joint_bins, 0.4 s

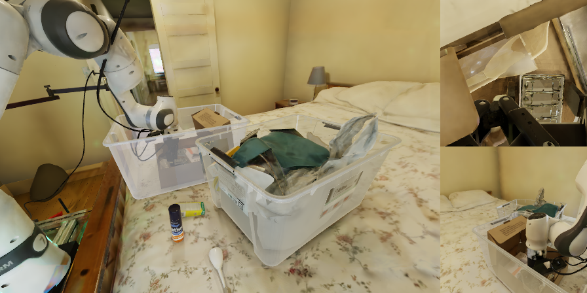R joints 31 38 19 -115 -11 149 76, 375 468 -46, -8 6 -100, 35 94 3, 59. Camera 394 -385 431, 24 86 -45, 95 -31 -8

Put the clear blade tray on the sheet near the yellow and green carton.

130 128 127 129 127 127 130 54
